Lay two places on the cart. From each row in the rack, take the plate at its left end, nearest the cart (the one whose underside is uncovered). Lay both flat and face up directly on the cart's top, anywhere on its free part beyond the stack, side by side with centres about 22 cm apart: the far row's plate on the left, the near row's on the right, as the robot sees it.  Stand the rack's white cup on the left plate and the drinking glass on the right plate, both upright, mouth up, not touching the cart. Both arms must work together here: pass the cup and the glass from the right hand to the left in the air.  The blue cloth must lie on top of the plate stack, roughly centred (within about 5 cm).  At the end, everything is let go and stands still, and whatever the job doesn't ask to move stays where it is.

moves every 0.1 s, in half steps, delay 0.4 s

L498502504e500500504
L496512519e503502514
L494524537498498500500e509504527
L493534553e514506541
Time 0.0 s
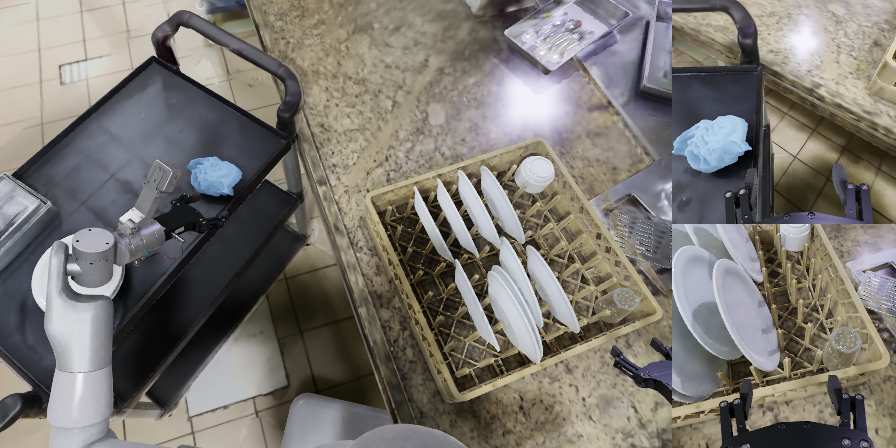C565 R633704283485558580598500518071e607706172 L432704354548557566582497443071e395698240

L494542565498498500500e517504553
L497550573496498502500e520500562
L498552579495500509500e523492570
L498550581495500513500e526484576
L494544579496502517500e525476574
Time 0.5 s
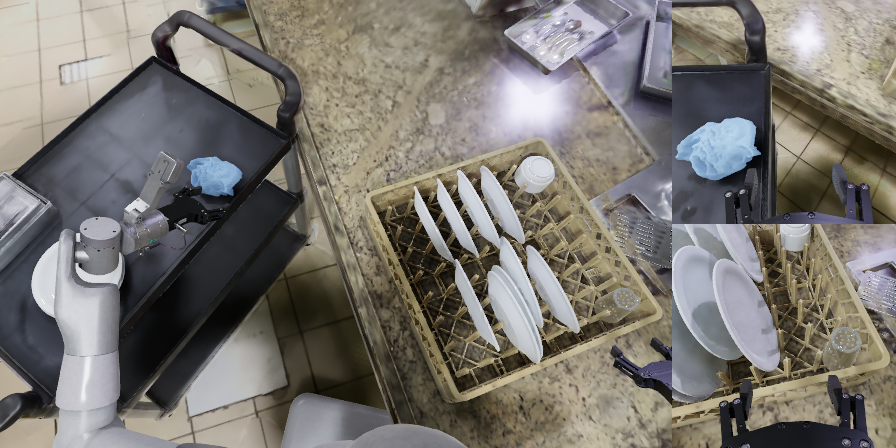C565 R633704283485558580598500518071e607706172 L430712366547559566583497444071e398698249

L487538576496502520500e525470572
L481526568498502522500e523464566
L474514561498502522500e522460558
L467506552498500524500e519460550
L466498542500498522500e514464539
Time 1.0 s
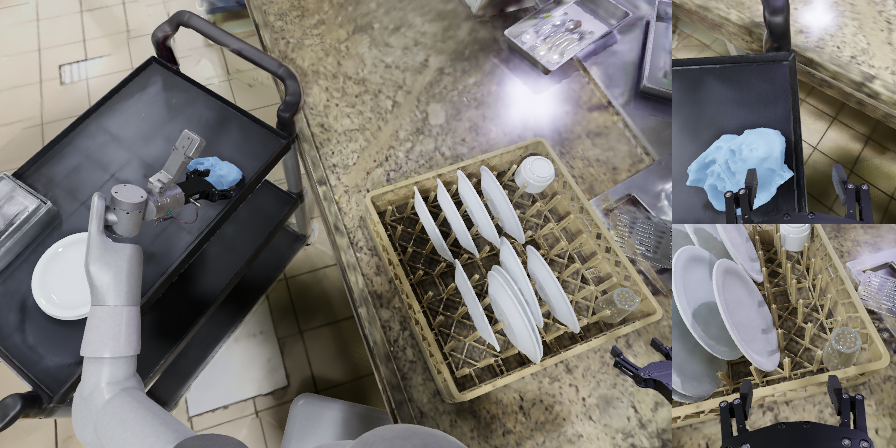C565 R633704283485558580598500518071e607706172 L428725383539567563582505443071e403694264

L469494529500500516500e511470527
L477496516499500510500e508482517
L493496507e503494506
hold
hold
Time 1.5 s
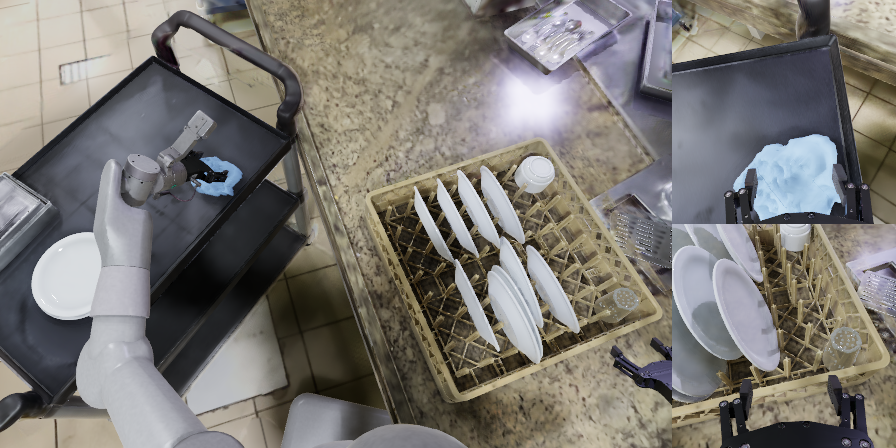C565 R633704283485558580598500518071e607706172 L420727395526574562579520443071e407686275

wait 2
L500520502
L498534502
L498540500
L498522500
L500518500
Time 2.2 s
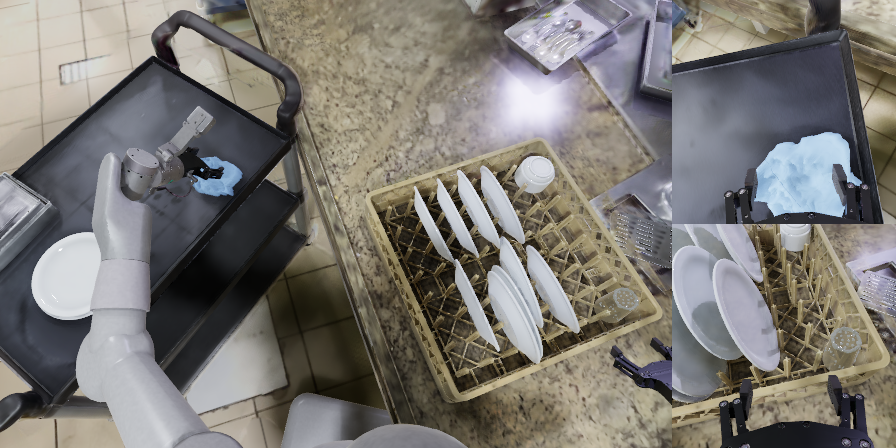C565 R633704283485558580598500518071e607706172 L419727396524575562579522443071e408685277

L500518500
L500520500
L500516500
L500516500
L500516500
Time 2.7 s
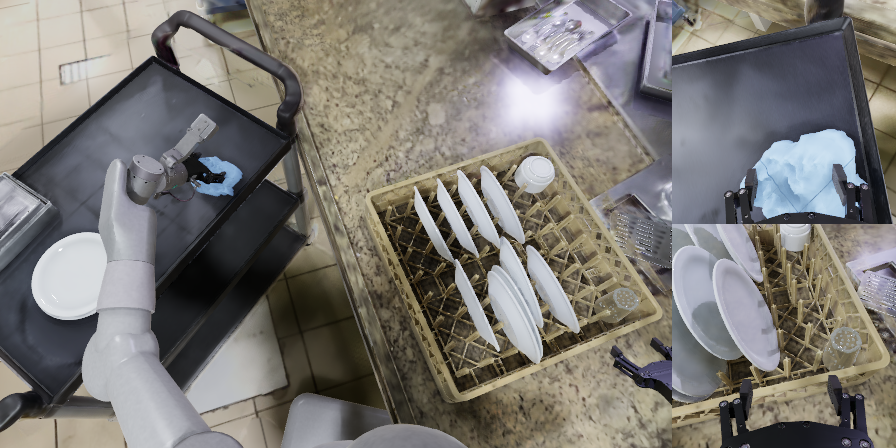C565 R633704283485558580598500518071e607706172 L419734396524575561579522443071e410686277

L500518498
L498518498
L498514496
L498510496
L496510496
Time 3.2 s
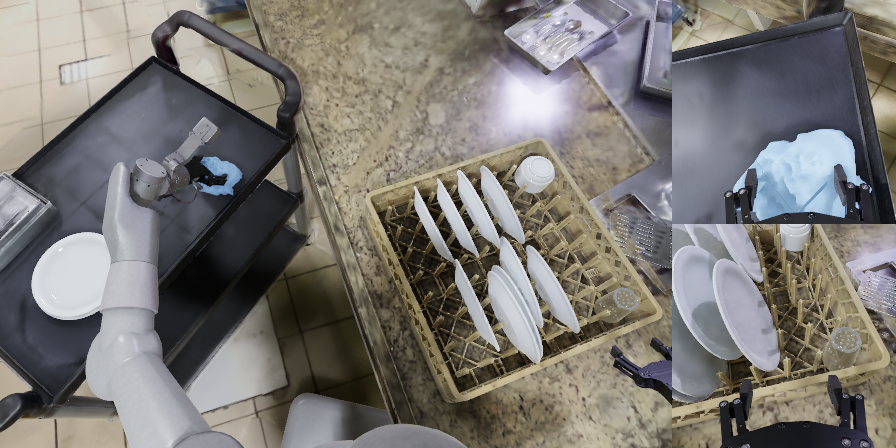C565 R633704283485558580598500518071e607706172 L419736397525574562579522443071e410687277

L498510496
L498508496
L498508496
L498508496
L498506496
L498504498
hold
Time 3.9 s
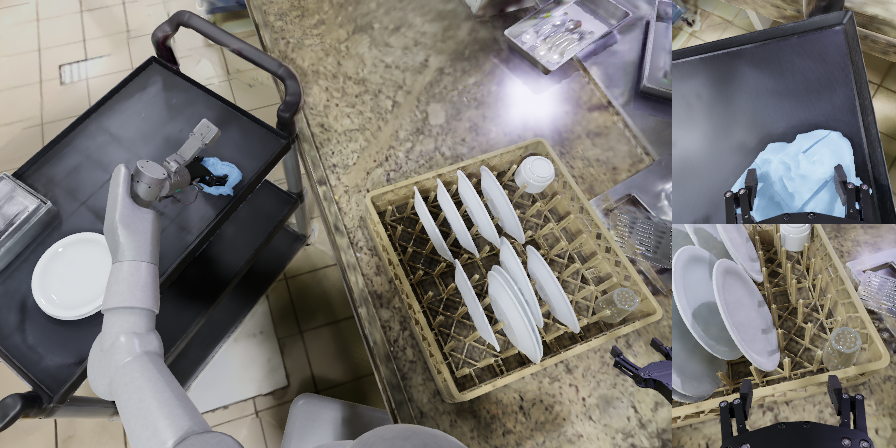C565 R633704283485558580598500518071e607706172 L419737397525574562579522443071e411688278

hold
hold
hold
hold
hold
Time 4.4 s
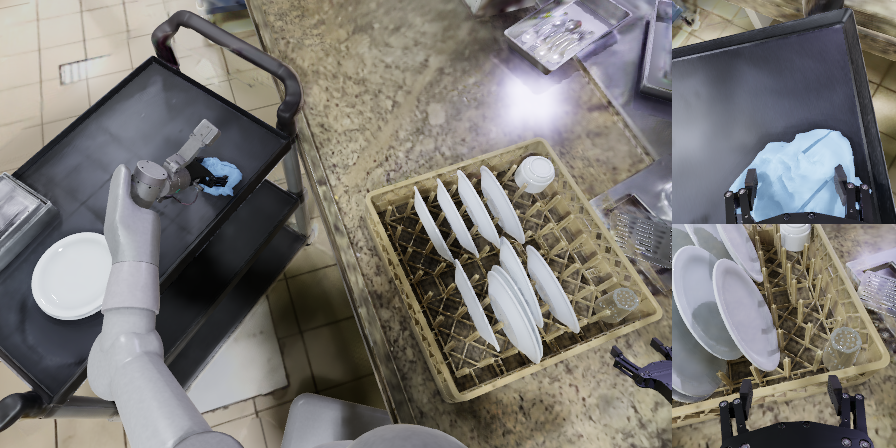C565 R633704283485558580598500518071e607706172 L419737397525575562579521443071e411688277

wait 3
L498502498500500500460
L498502498500500500460
L498504498500500500460
L500506498498500500460
L500506498498500500460
L500506496498500500460
L502506496498500500460
L502506498
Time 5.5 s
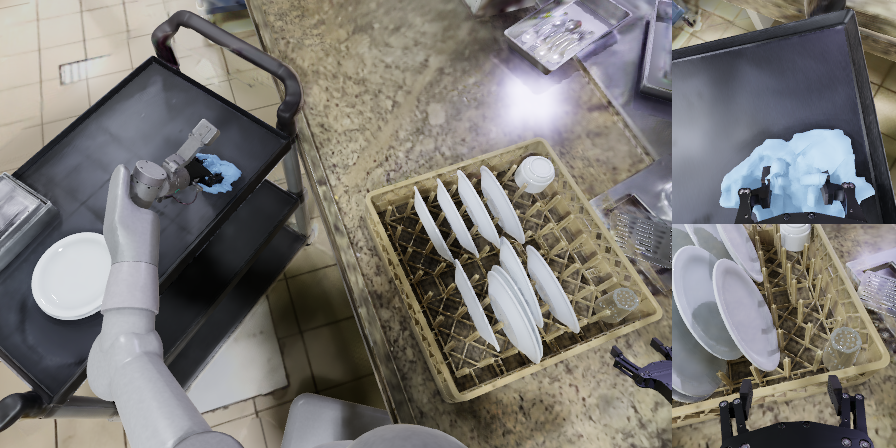C565 R633704283485558580598500518071e607706172 L419737397525574562579521443043e411688277

L500506498
L502506496
L502506496
L502506496
L500506496
L500506498
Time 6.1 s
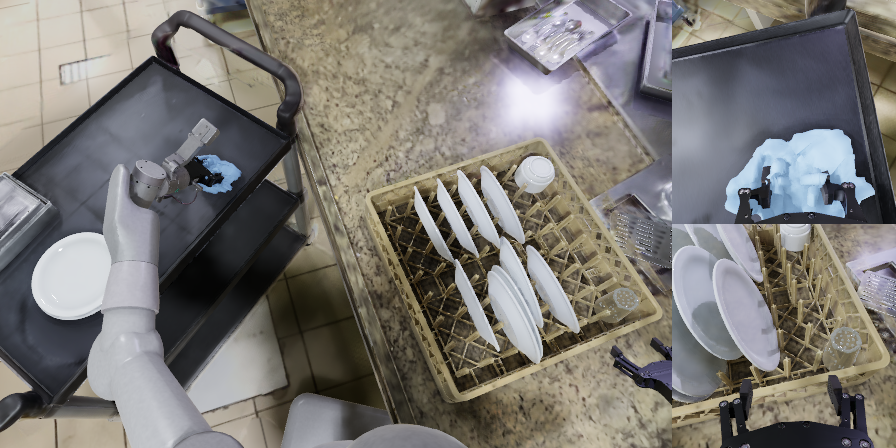C565 R633704283485558580598500518071e607706172 L419737397525574562580521443043e411688278

L502506498
L502506496
L502506496
L502506496
L500506496
L500506498
L502476498
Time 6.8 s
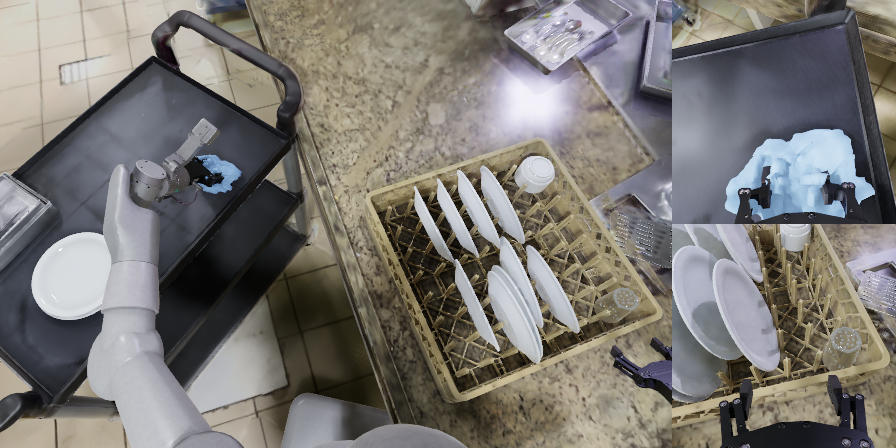C565 R633704283485558580598500518071e607706172 L419737397525574562579521443043e411687278

L502446496
L500420502
L499410506
L501440506
L501470506
L500488504
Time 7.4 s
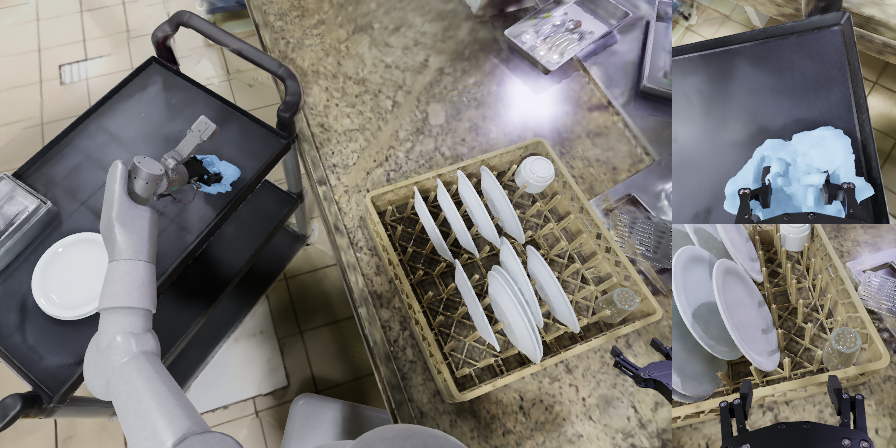C565 R633704283485558580598500518071e607706172 L419731396524576560580520443043e410686278

L500488504
L502488504
L502488504
L500490504
L500494502
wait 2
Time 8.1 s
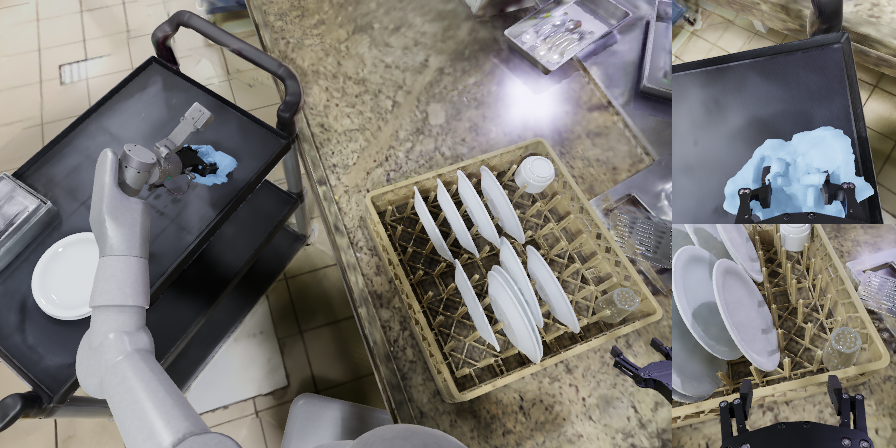C565 R633704283485558580598500518071e607706172 L419724396524575561580520443043e408683278

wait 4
L494496499502502502490e496498496
L479488492502504504490e485488489
L456480482503506508490e470472483
L431472473503508510490e459458472
L407470457501508512490e450448463
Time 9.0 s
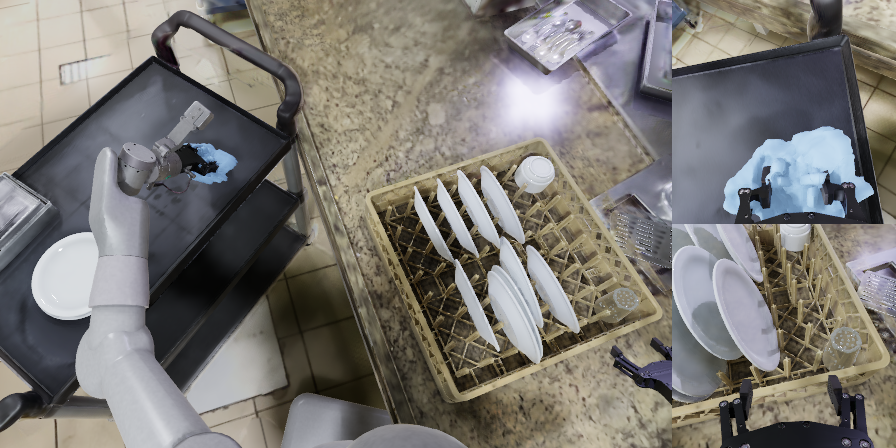C565 R633704283485558580598500518071e607706172 L419723396525575562579522442043e407681277

L386474441499506512490e447444449
L368478421499504510490e443442435
L358484402497502506490e446444423
L352492382496498502490e451448414
L356500369496494498490e459456408
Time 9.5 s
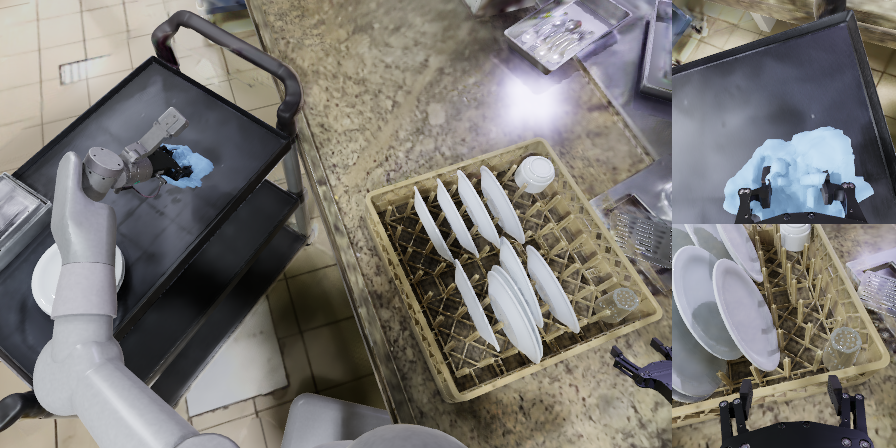C565 R633704283485558580598500518071e607706172 L401717388524575561572528437043e398672268

L363508357495490494490e466466405
L384514359497490492490e475476408
L402518367499488492490e484482415
L424520385499488490490e489490429
L449518411499492492490e495496446
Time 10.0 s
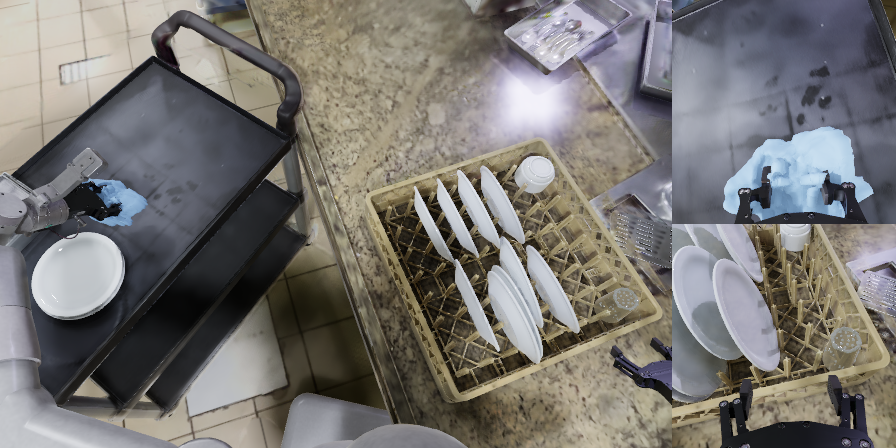C565 R633704283485558580598500518071e607706172 L367715357524577560573527437043e386661249

L471510449502494496490e497500468
L490504479e499500486
hold
hold
hold
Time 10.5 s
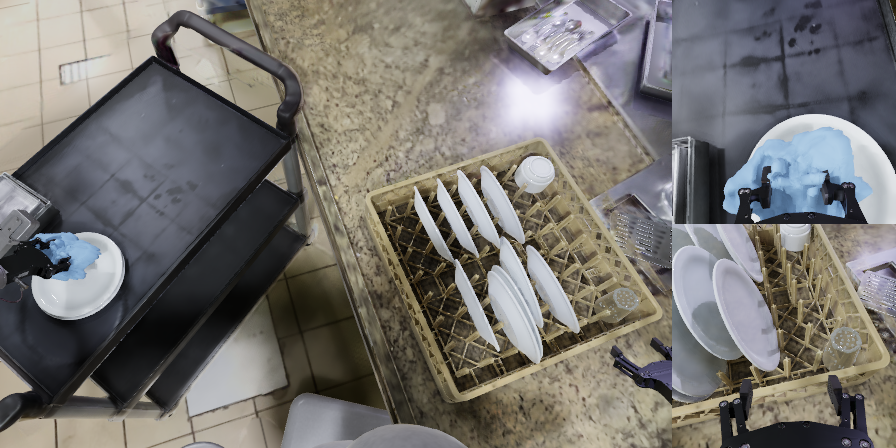C565 R633704283485558580598500518071e607706172 L349719332523575562579522443043e383657233

hold
L502516498
L502530498
L503534494
L504528496
L504522498
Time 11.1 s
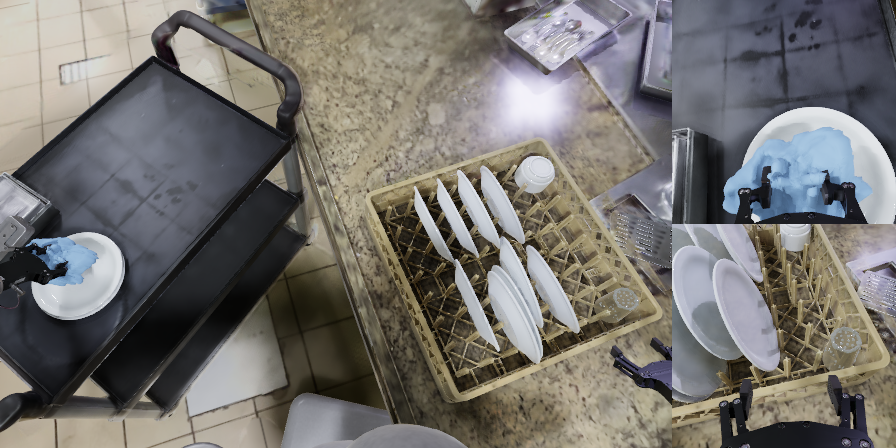C565 R633704283485558580598500518071e607706172 L349720332524574563580522444043e383657231

L504518500
L504516500
L504516500
L504516500
L504516500
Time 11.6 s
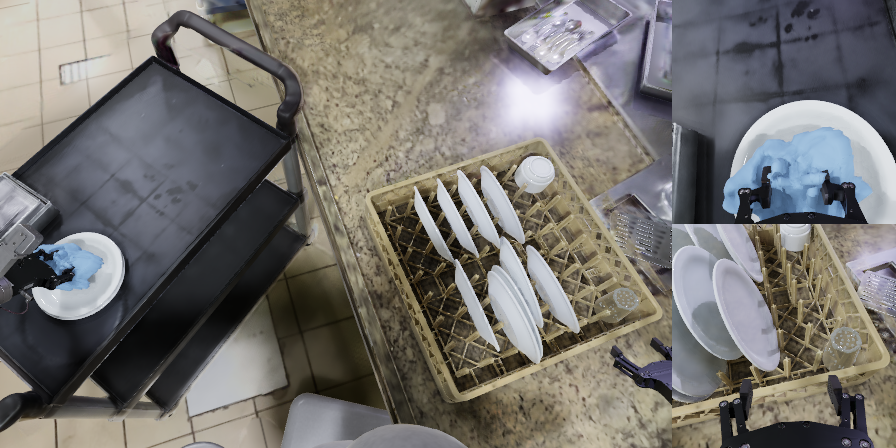C565 R633704283485558580598500518071e607706172 L350726330524575562580522444043e383657231

L504510500
L502504500
hold
hold
hold
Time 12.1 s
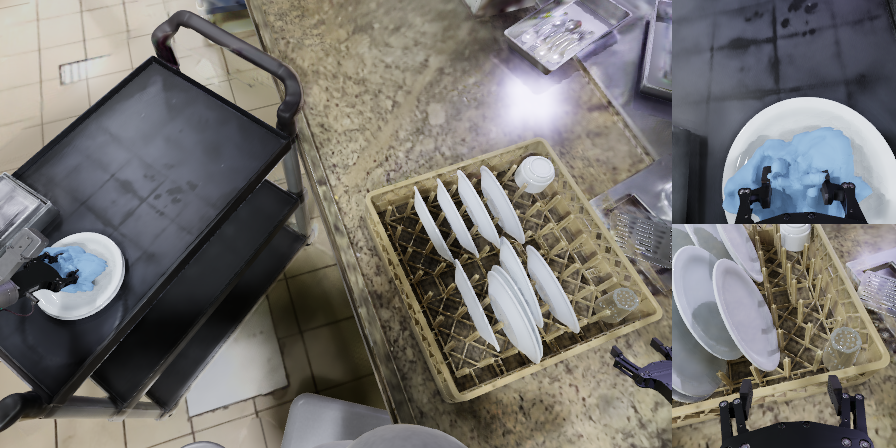C565 R633704283485558580598500518071e607706172 L350729330524575562580522444043e383658232

hold
hold
hold
hold
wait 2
L500502500500500500516
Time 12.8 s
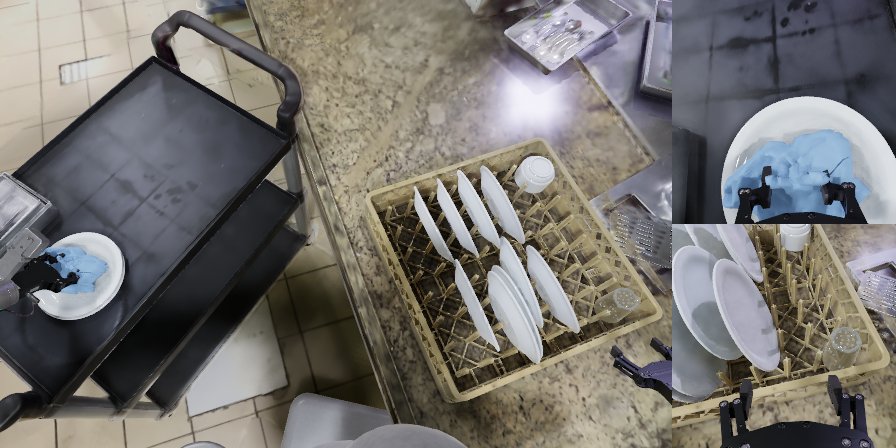C565 R633704283485558580598500518071e607706172 L350729330524575562580522444043e383658232

L500502500500500500516
L500500500500500500514
hold
hold
hold
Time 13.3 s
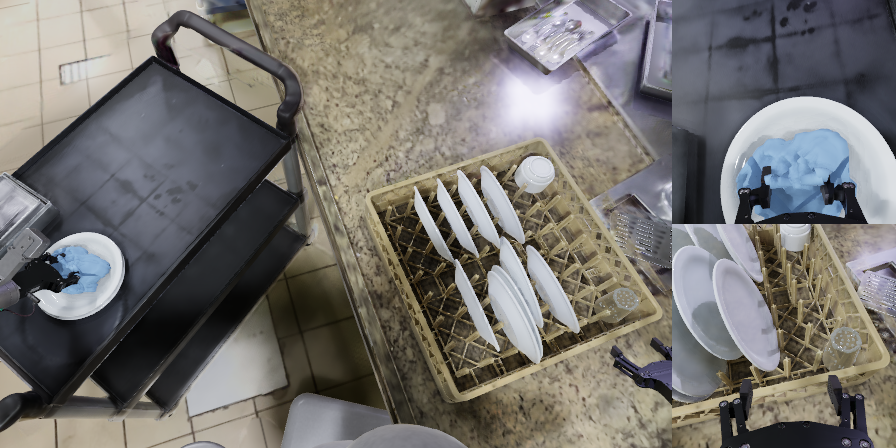C565 R633704283485558580598500518071e607706172 L350730330524575562580521443054e383658232

hold
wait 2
L495476488
L489452475
L483440468
L485438469
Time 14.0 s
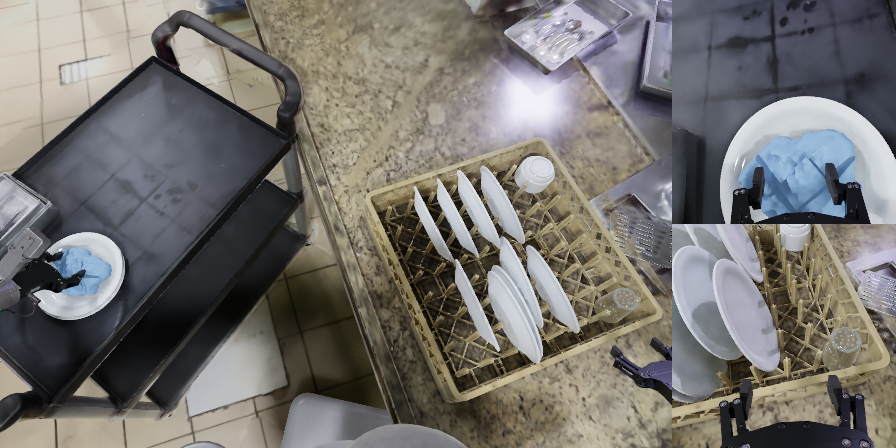C565 R633704283485558580598500518071e607706172 L350730330524575562580521443058e383657231

L492464483
L496488496
hold
hold
hold
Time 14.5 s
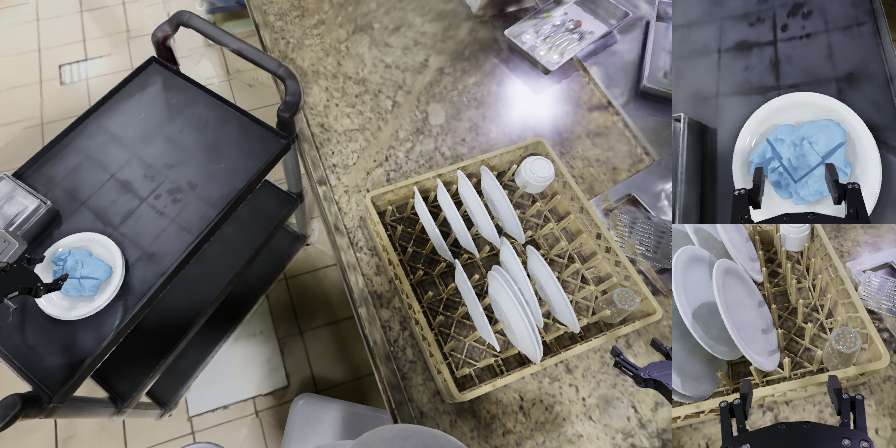C565 R633704283485558580598500518071e607706172 L348718324524575562580521444058e383656226

hold
L518500516500506498500e499504512
L569500564504518496500e500510540
L637498621507534493500e502514576
L703486659509548491500e511516609
L752468668511556489500e523514628
L778452649513560491500e537506633
L779442617513560493500e549496626
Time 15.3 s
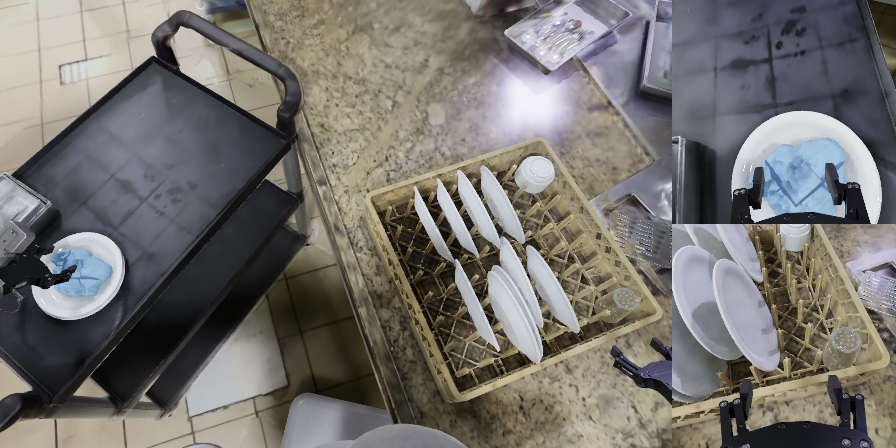C565 R633704283485558580598500518071e607706172 L366717340536572559570521432058e385658237

L753436583514554497500e553488609
L702446550510542499500e548486584
L627466522506526499500e531490549
L551486505502510500500e514496519
L508498501
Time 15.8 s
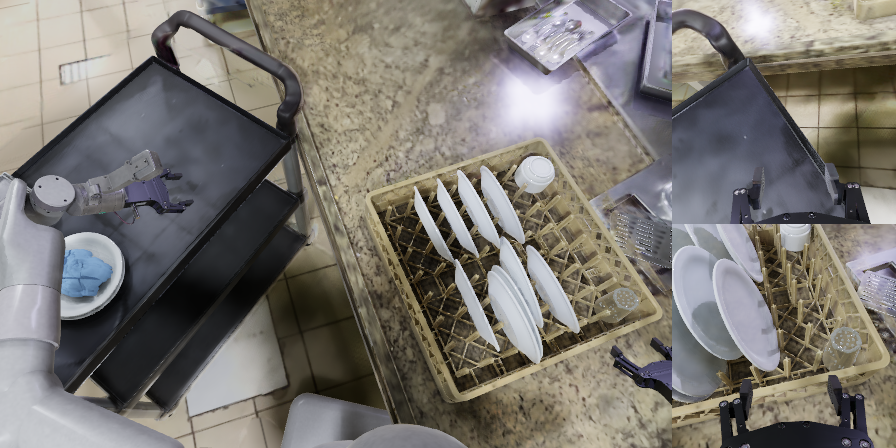C565 R633704283485558580598500518071e607706172 L427706370564564542534525410058e391659261

hold
hold
hold
L514500501500504500500e505498506
L551500503503512506500e516494523
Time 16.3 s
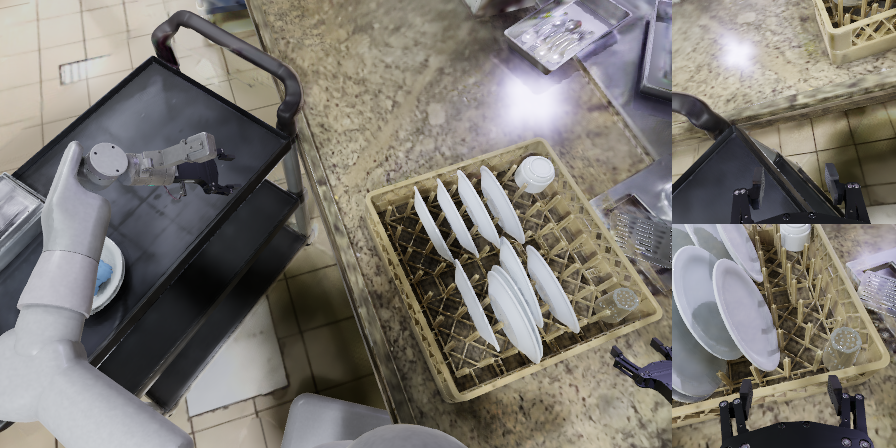C565 R633704283485558580598500518071e607706172 L442702373568563537524528407058e398657272

L599498504503524512500e534488541
L645494502506536518500e554480561
L676492495510546523500e573470571
L697490481513554529500e589460572
L708490465517556534500e605450570
L704490452522558538500e616442559
L691492439524560542500e627438546
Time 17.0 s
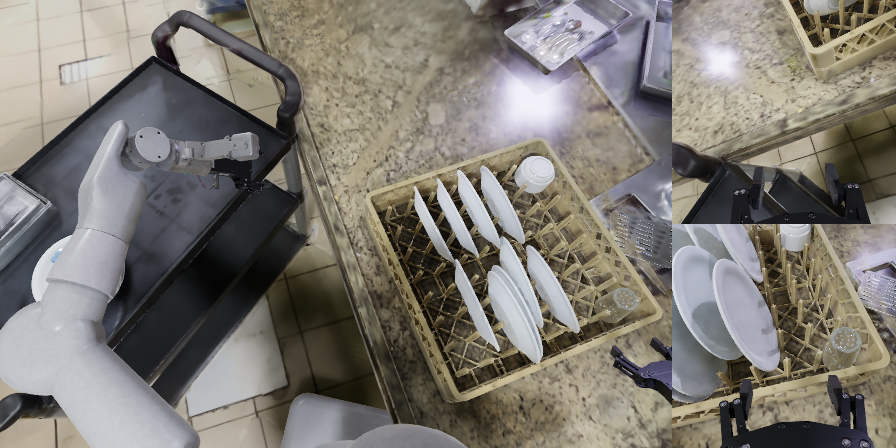C565 R633704283485558580598500518071e607706172 L474701373566572521492534406058e411651282

L674496433526558544500e632438531
L652500429528554543500e628440513
L626504431528548541500e619444500
L601506440528542537500e607452489
L575506450523536532500e589462483
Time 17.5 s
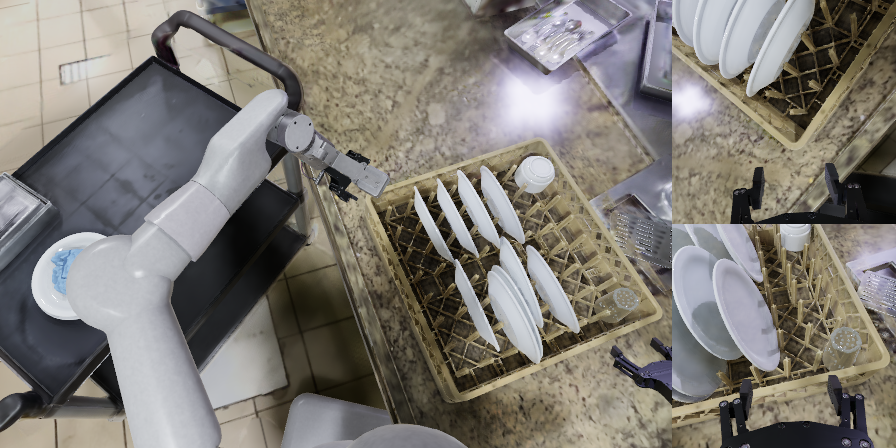C565 R633704283485558580598500518071e607706172 L522700359543590509436538433058e439639294

L553504463518526522500e565472484
L528502479511514513500e537484488
L507502493505506506500e514494495
hold
hold
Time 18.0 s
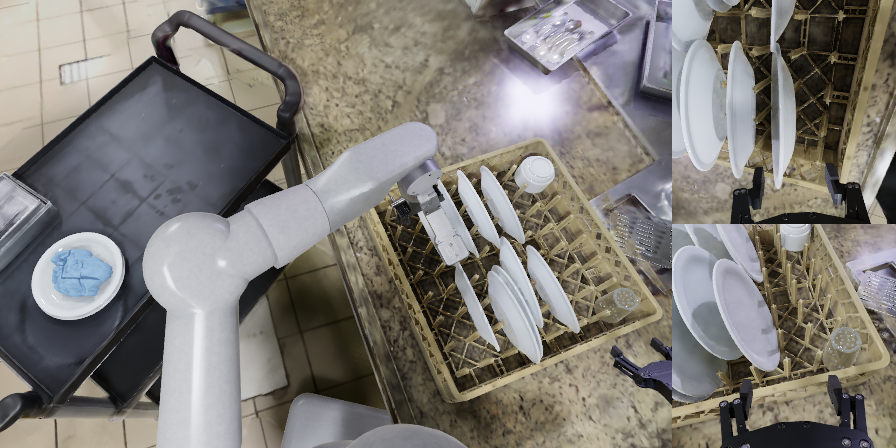C565 R633704283485558580598500518071e607706172 L542701347523596517412528462058e460629294

hold
hold
L506520503500500500477
L513534507500500500477
L508532503500498500485
L506526503
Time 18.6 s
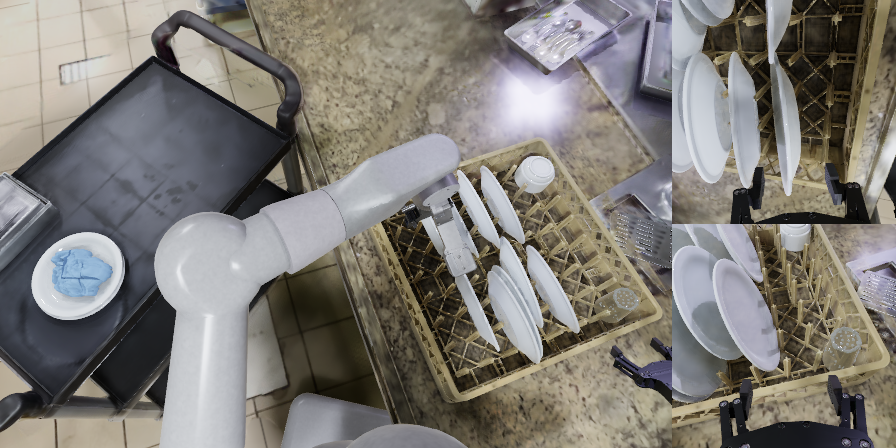C565 R633704283485558580598500518071e607706172 L543701346521596519410526465058e464628293

L504524504
L506524503
L505518506
L504516504
L502514504
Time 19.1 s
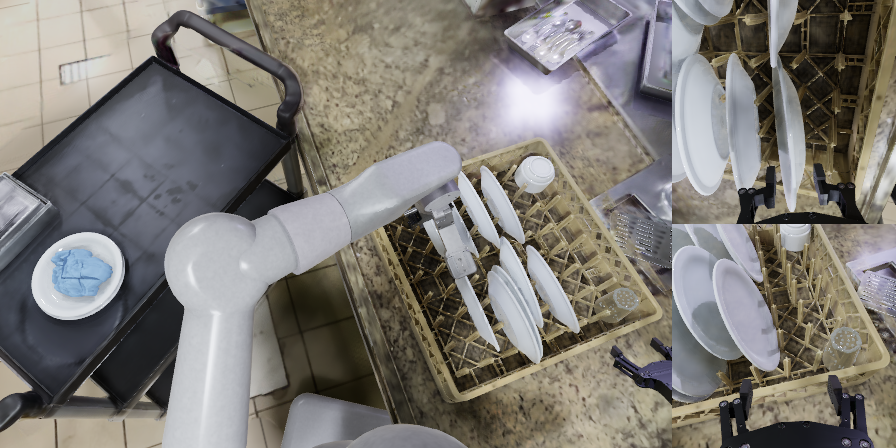C565 R633704283485558580598500518071e607706172 L546709347521596519410527465036e466631294

L502514504
L504514504
L504512502
L502508502
hold
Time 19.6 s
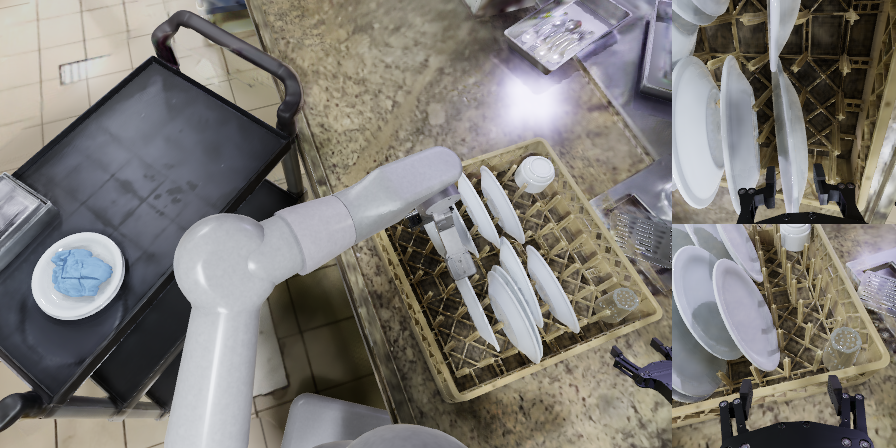C565 R633704283485558580598500518071e607706172 L546712348521596519410527465036e468633294

hold
hold
hold
L500500500500500500465
L500500500500500500465
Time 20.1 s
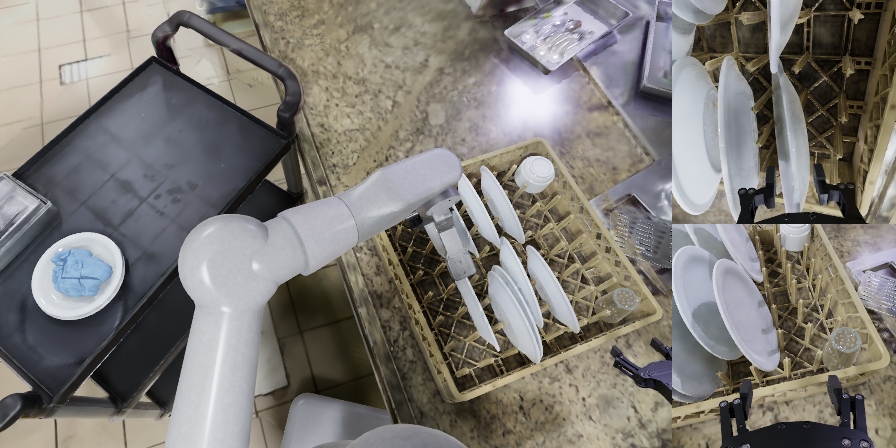C565 R633704283485558580598500518071e607706172 L547713349521596519410527464036e468634295

L500500500500500500478
L504498502500500498488
L504498500500500498488
L504498500500500500488
L504498500
L504498500
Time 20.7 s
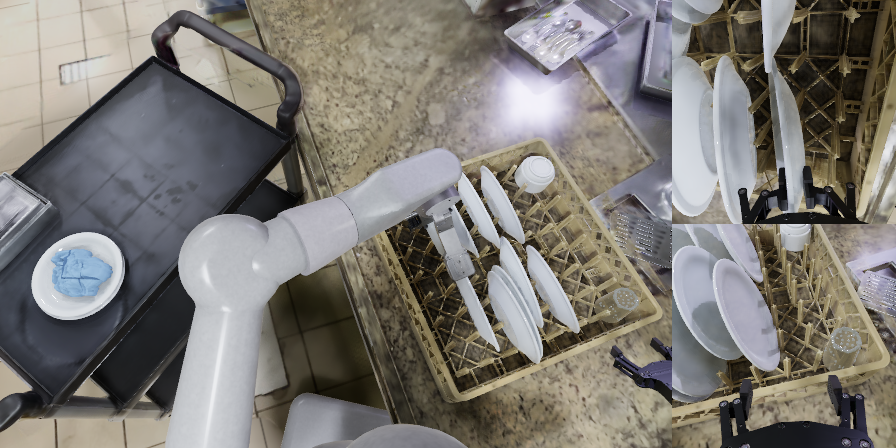C565 R633704283485558580598500518071e607706172 L546714348520596519410526465014e469634295

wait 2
L491466495
L479434492
L456414486
L440416482
L436420478500500500491
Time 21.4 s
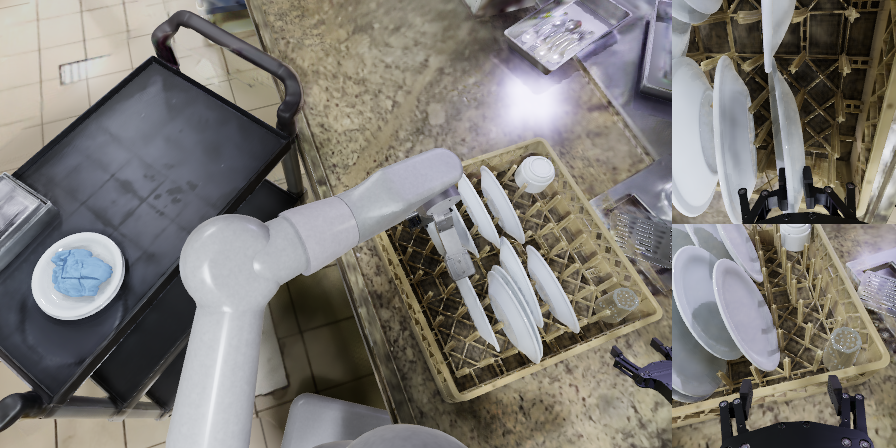C565 R633704283485558580598500518071e607706172 L546713348520596518410525465013e466632294

L434422478500500500492
L458452486502500500492e465460473
L484480498e490474483
L492498499
L494500499
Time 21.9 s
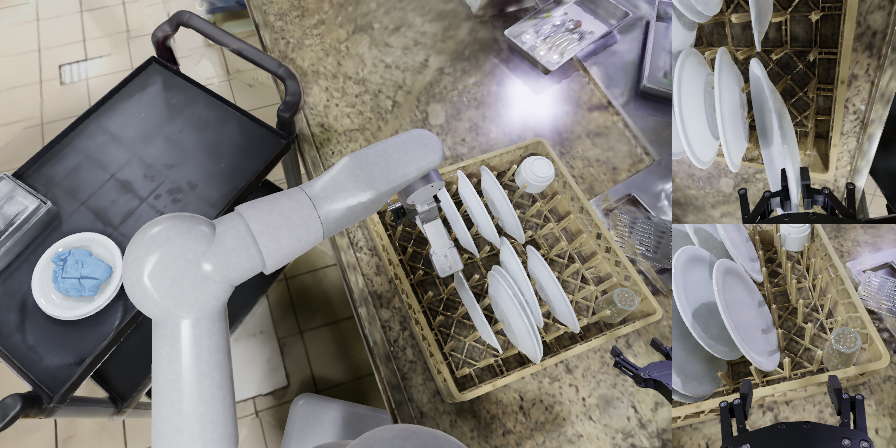C565 R633704283485558580598500518071e607706172 L533693343521596518410526465009e456622290

L494500499
L494500499
L496500498
hold
hold
hold
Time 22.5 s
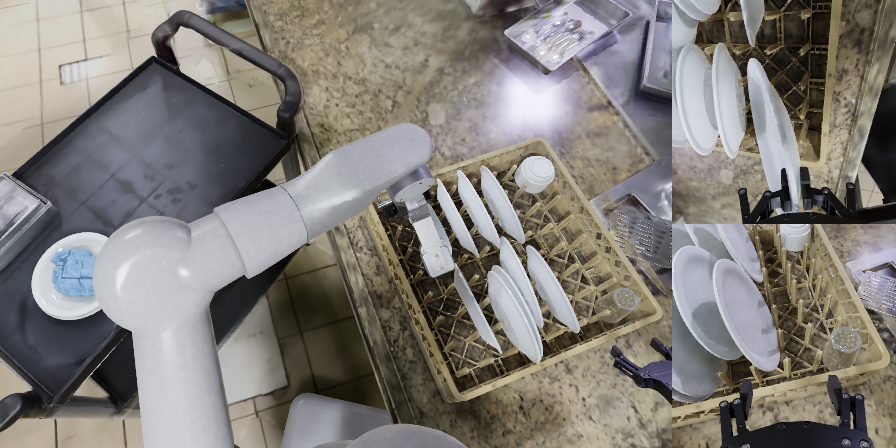C565 R633704283485558580598500518071e607706172 L532690343521596519410527465009e452618288

L491498509500498498492e494502501
L471498529501490494492e474504501
L441496558503478486492e448510501
L410496581504468480492e423516498
L379502596506460477492e405522491
L351508601508456475492e394530484
L329518595509452473492e385538473
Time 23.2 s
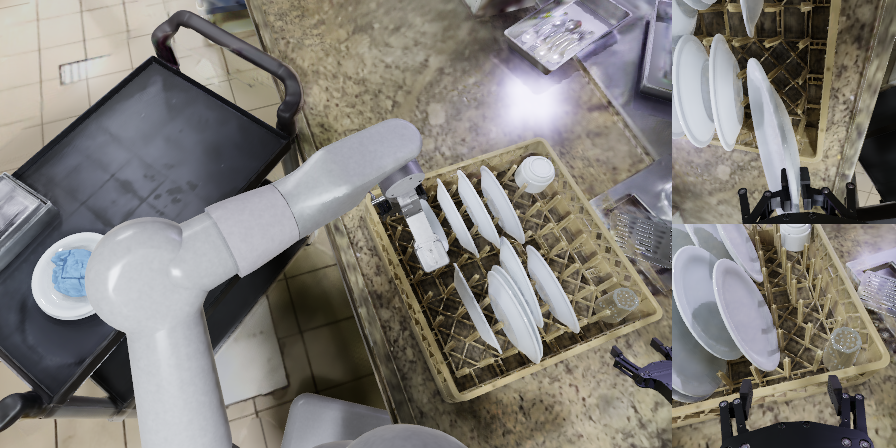C565 R633704283485558580598500518071e607706172 L526690348524595521414531459009e445620287

L311530585509448473492e384544463
L306540567508448475492e391550455
L306548549508450477492e400554448
L318554530506454479492e412554444
L337556514504460481492e426552445
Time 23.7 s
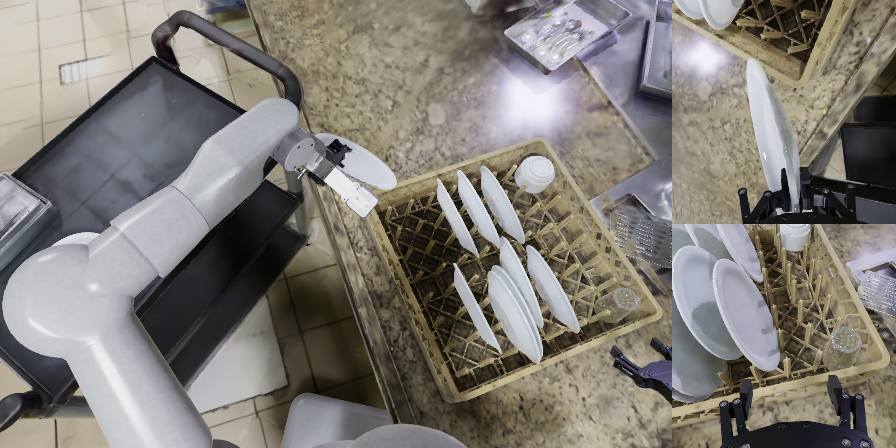C565 R633704283485558580598500518071e607706172 L488692372534585540447552434009e421627282

L366552503505466485492e443544451
L399544496503474490492e460534460
L443526494502486496492e478520476
L480508498e491508491
hold
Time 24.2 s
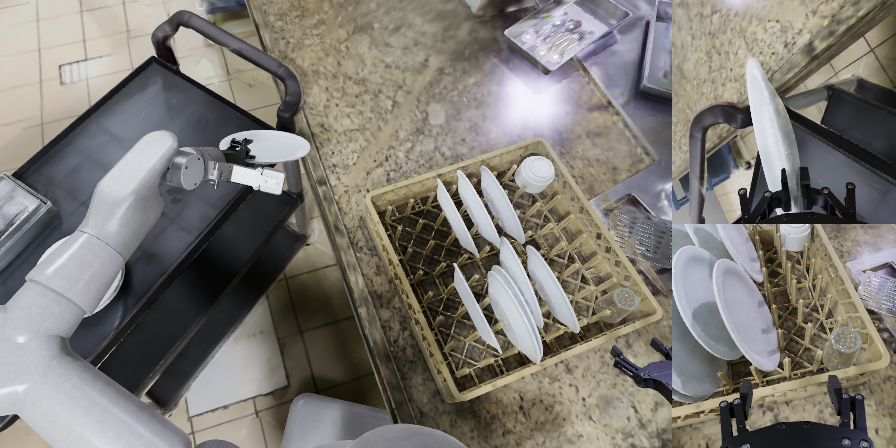C565 R633704283485558580598500518071e607706172 L444705380529577558486563423009e400639270

hold
hold
hold
hold
hold
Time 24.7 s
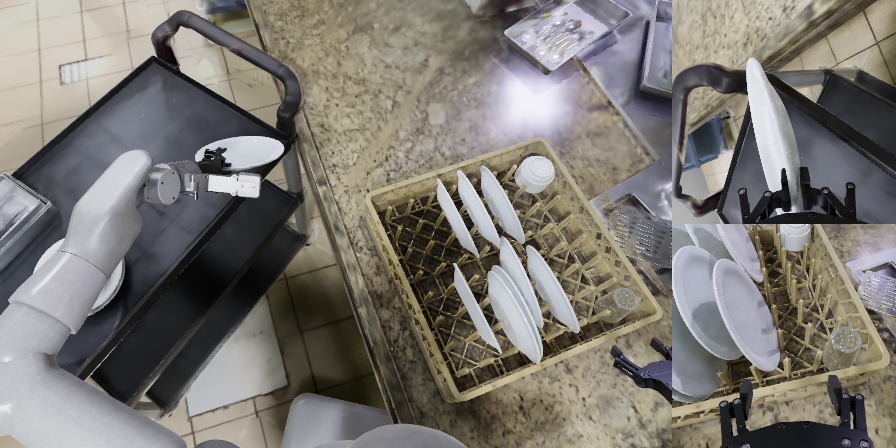C565 R633704283485558580598500518071e607706172 L437708379526576560492564423009e396644266

hold
L495502509502496498492e500504502
L478510526508486495492e501512506
L449522549512470495492e501522512
L416536563516456494492e504532516
L384550562518446498492e504542518
L352562547519438504492e504548516
L326570525519434512492e501554512
L309572495516434521492e501556508
L308568465513438525492e500554502
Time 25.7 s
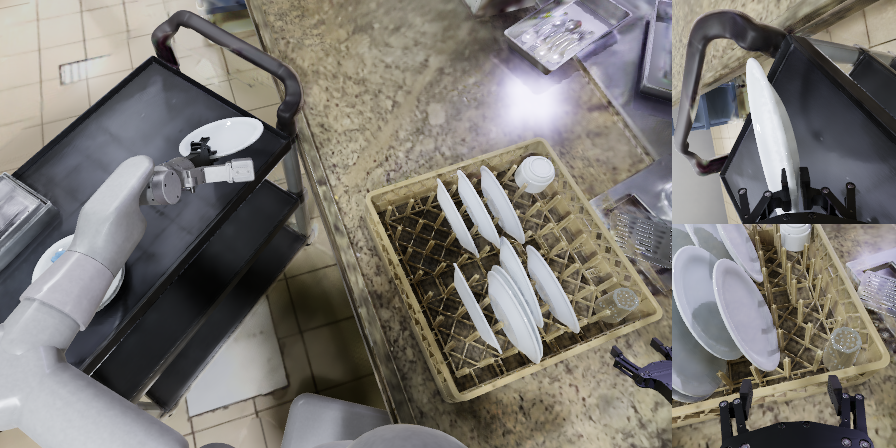C565 R633704283485558580598500518071e607706172 L420713392508566575516573434009e396649269

L324558443507446527492e500548498
L349546433503456528493e497542494
L385530439502466524493e497532494
L432518459500480516493e500520496
L472508483499492506493e500508498
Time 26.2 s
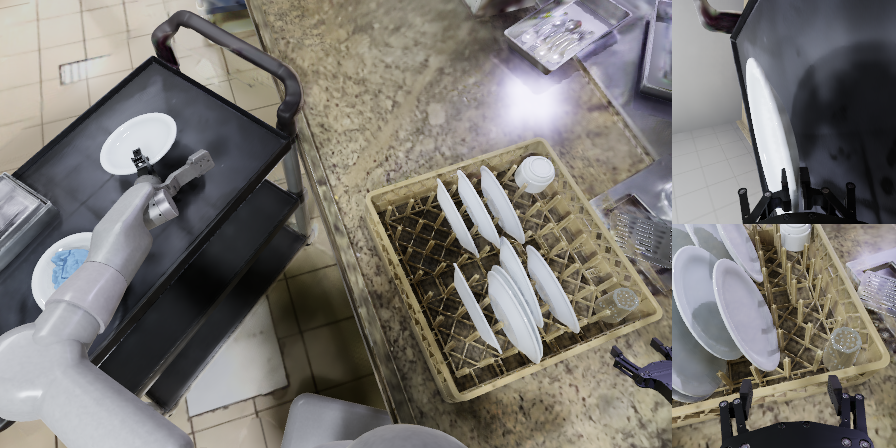C565 R633704283485558580598500518071e607706172 L374727391453549573531587462009e397661271

L494502497
L496498500
hold
hold
hold
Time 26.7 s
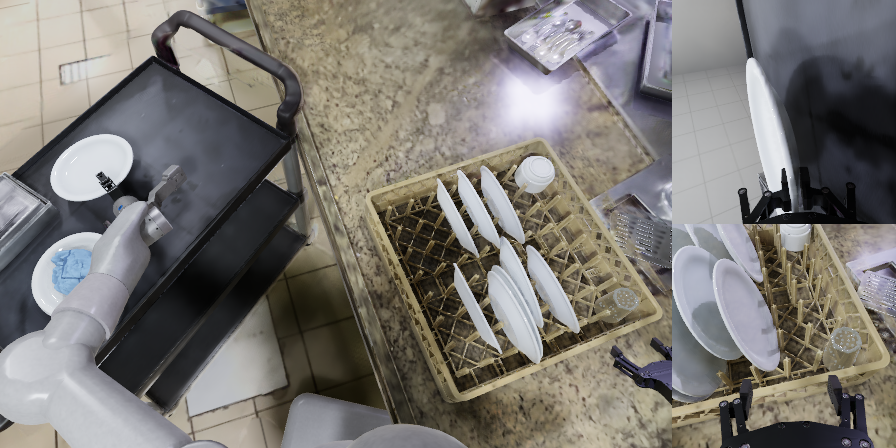C565 R633704283485558580598500518071e607706172 L358732382437542565526591467009e397667270

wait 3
L500514500
L500526500
L502530498
L500522500
L500516500
L500512500
L500512500
